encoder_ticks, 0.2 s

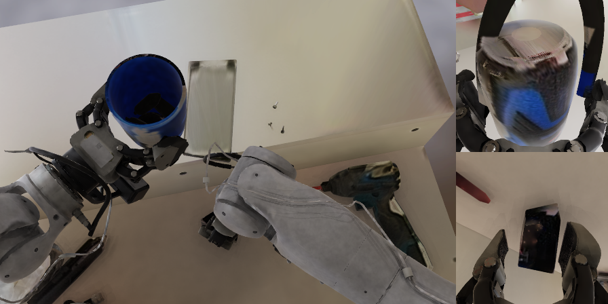R joints -22 -85 11 -67 147 7 -76, 434 57 20, 7 16 -99, -93 36 0, 61. L joints 147 46 -110 -109 167 -6 -61, 511 157 289, 76 -64 7, 65 76 0, 116. Camera 210 25 950, 35 4 -94, 11 -99 0
1801,1086,2173,1284,3723,2132,1185,61,3716,2567,797,808,3948,1975,1350,116

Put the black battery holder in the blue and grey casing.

1797,1082,2169,1291,3721,2134,1190,62,3716,2567,797,808,3948,1975,1350,77
